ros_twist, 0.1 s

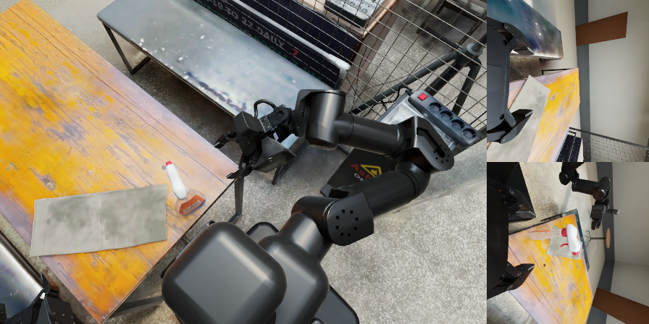R 283 -216 192, 41 74 -52, 87 -48 0, 88. L 462 332 148, 94 -24 -25, -25 -97 0, 105. Camera 47 -25 954, 23 -28 -93, -77 -64 0

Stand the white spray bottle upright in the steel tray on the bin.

right_twist: {linear: {x: 0.012, y: 0.049, z: -0.034}, angular: {x: 0.06, y: -0.04, z: 0.21}}
right_gripper: {position: 0.087}
left_twist: {linear: {x: 0.000, y: 0.000, z: 0.000}, angular: {x: 0.00, y: 0.00, z: 0.00}}
left_gripper: {position: 0.105}
